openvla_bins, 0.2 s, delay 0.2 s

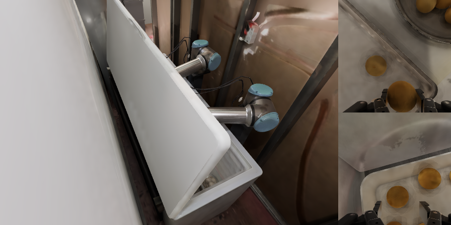R -201 171 1685, -17 31 93, 98 -5 20, 64. L -56 437 1461, 1 66 75, -36 70 -62, 47. Camera 1471, 0 -66 -75

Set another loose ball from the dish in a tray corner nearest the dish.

128 128 128 128 128 128 184 128 128 128 128 128 128 19
